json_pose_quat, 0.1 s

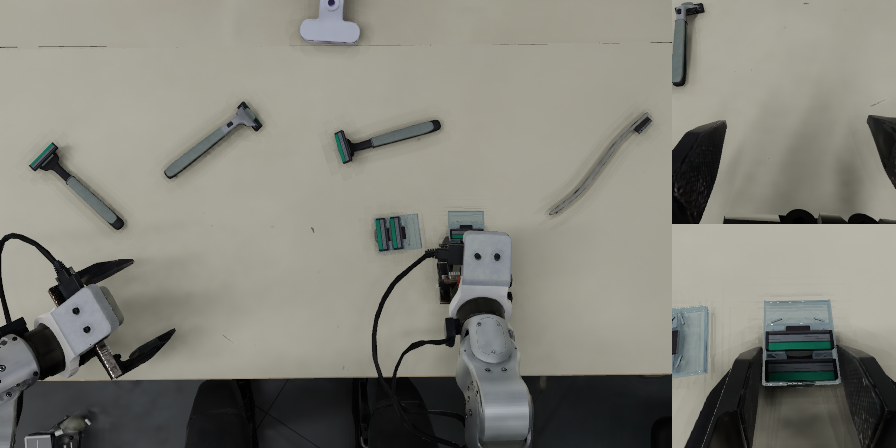R 291 -183 13, 78 -2 -63, -2 -100 1, 42. L 228 176 69, 45 -69 -57, -86 -50 -8, 82. Camera 159 -31 852, 19 0 -98, -2 -100 0
{"right": {"position": [0.291, -0.183, 0.013], "rotation": [0.008, 0.902, -0.010, 0.432], "gripper": 0.042}, "left": {"position": [0.228, 0.176, 0.069], "rotation": [0.202, 0.758, -0.459, 0.418], "gripper": 0.082}}

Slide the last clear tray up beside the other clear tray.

{"right": {"position": [0.291, -0.176, 0.011], "rotation": [0.000, 0.902, -0.004, 0.432], "gripper": 0.036}}
